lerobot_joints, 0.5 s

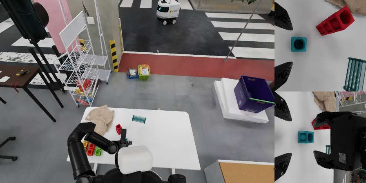R joints -8 -6 80 -92 -25 1 -76, 324 117 55, 93 2 -37, 3 -100 0, 76. L joints 81 145 40 -129 133 -31 60, 403 114 73, 50 2 -87, 5 -100 1, 76. Camera -74 -26 1335, 66 4 -75, 8 -100 1
{"right_j1.pos": -7.9, "right_j2.pos": -6.0, "right_j3.pos": 79.6, "right_j4.pos": -92.0, "right_j5.pos": -24.5, "right_j6.pos": 0.9, "right_j7.pos": -76.0, "right_grip.pos": 83, "left_j1.pos": 81.1, "left_j2.pos": 145.2, "left_j3.pos": 40.4, "left_j4.pos": -128.7, "left_j5.pos": 133.1, "left_j6.pos": -30.7, "left_j7.pos": 60.5, "left_grip.pos": 83}

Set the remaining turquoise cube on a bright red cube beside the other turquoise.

{"right_j1.pos": -7.9, "right_j2.pos": -6.0, "right_j3.pos": 79.6, "right_j4.pos": -92.0, "right_j5.pos": -24.5, "right_j6.pos": 0.9, "right_j7.pos": -76.0, "right_grip.pos": 85, "left_j1.pos": 85.2, "left_j2.pos": 147.9, "left_j3.pos": 39.6, "left_j4.pos": -119.7, "left_j5.pos": 133.3, "left_j6.pos": -28.5, "left_j7.pos": 55.2, "left_grip.pos": 39}
